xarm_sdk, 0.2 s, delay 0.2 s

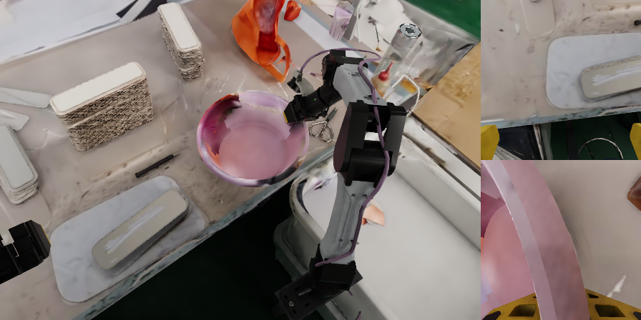R 412 -398 102, 34 40 -85, -1 -90 -43, 18. L 274 278 312, 47 0 -88, 3 -100 1, 94. Camera 9 22 811, 42 -27 -86, -48 -88 4
right.set_servo_cartesian([411.8, -397.7, 101.6, -153.0, -17.8, -9.6])
right.set_gripper_position(161)
left.set_servo_cartesian([274.3, 277.5, 312.2, 179.4, -27.7, 1.7])
left.set_gripper_position(850)

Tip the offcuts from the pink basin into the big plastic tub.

right.set_servo_cartesian([407.3, -385.1, 80.6, -150.1, -16.1, -9.6])
right.set_gripper_position(0)
left.set_servo_cartesian([274.2, 277.5, 312.4, 179.4, -27.8, 1.7])
